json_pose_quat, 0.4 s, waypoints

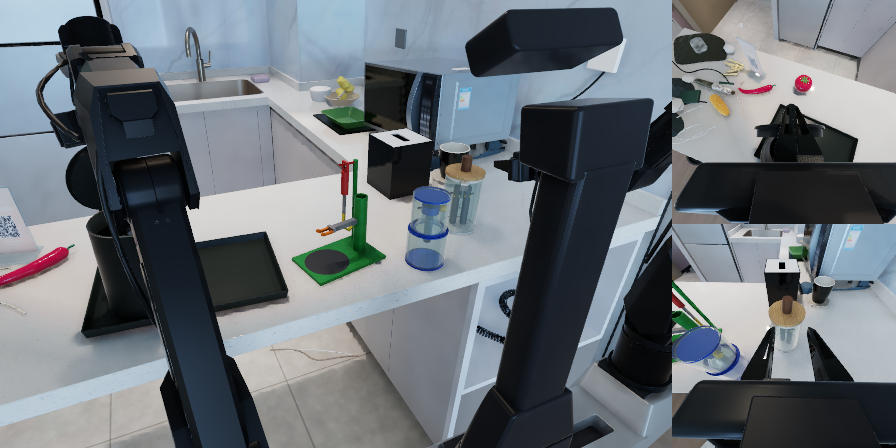R 351 -315 208, 97 0 -26, 0 -100 0, 41. L 519 429 299, 78 29 -55, 35 -94 1, 0. Camera -278 333 533, 80 -34 -49, -39 -92 0
{"right": {"position": [0.351, -0.315, 0.208], "rotation": [0.001, 0.793, -0.001, 0.609], "gripper": 0.041}, "left": {"position": [0.519, 0.429, 0.299], "rotation": [0.079, -0.866, -0.159, -0.467], "gripper": 0.000}}

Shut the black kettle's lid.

{"right": {"position": [0.352, -0.315, 0.208], "rotation": [0.001, 0.793, 0.000, 0.610], "gripper": 0.042}, "left": {"position": [0.467, 0.408, 0.284], "rotation": [0.074, -0.882, -0.157, -0.437]}}
